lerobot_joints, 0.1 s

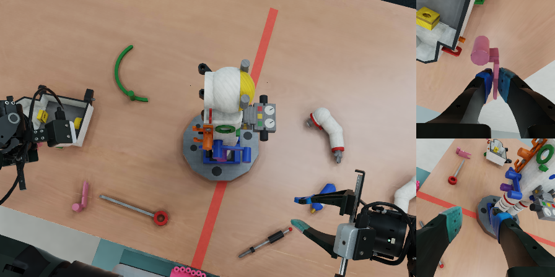R joints 15 63 -45 78 -21 31 69, 208 -144 203, 3 95 -31, 90 11 43, 27. L joints 2 -59 19 85 -21 -44 61, 197 369 90, 1 26 -97, -87 -48 -14, 3. Camera 60 -38 912, 30 9 -95, 28 -96 0
{"right_j1.pos": 15.5, "right_j2.pos": 63.0, "right_j3.pos": -45.2, "right_j4.pos": 77.5, "right_j5.pos": -21.4, "right_j6.pos": 31.5, "right_j7.pos": 69.3, "right_grip.pos": 28, "left_j1.pos": 1.6, "left_j2.pos": -59.1, "left_j3.pos": 19.0, "left_j4.pos": 85.3, "left_j5.pos": -21.4, "left_j6.pos": -44.3, "left_j7.pos": 61.4, "left_grip.pos": 3}

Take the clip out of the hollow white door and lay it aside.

{"right_j1.pos": 15.5, "right_j2.pos": 63.0, "right_j3.pos": -45.2, "right_j4.pos": 77.5, "right_j5.pos": -21.4, "right_j6.pos": 31.5, "right_j7.pos": 69.3, "right_grip.pos": 30, "left_j1.pos": 4.0, "left_j2.pos": -71.8, "left_j3.pos": 34.4, "left_j4.pos": 88.1, "left_j5.pos": -4.5, "left_j6.pos": -44.4, "left_j7.pos": 37.5, "left_grip.pos": 0}
